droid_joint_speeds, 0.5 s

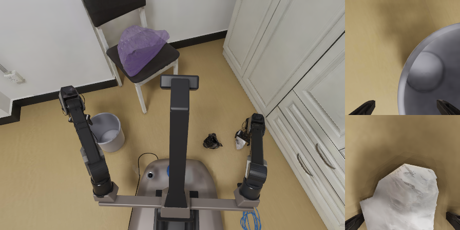R joints -18 176 -124 10 8 19, 352 -497 13, 1 -1 -100, -59 -81 0, 96. L joints 37 138 -97 27 -20 34, 340 583 267, 0 -6 -100, -1 -100 6, 75. Camera -182 17 1347, 49 1 -87, 2 -100 0

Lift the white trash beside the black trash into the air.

[0.00, 0.00, 0.00, 0.00, 0.00, 0.00, 0.00, 0.00, -0.01, 0.01, -0.01, 0.00, 0.00, 0.21]
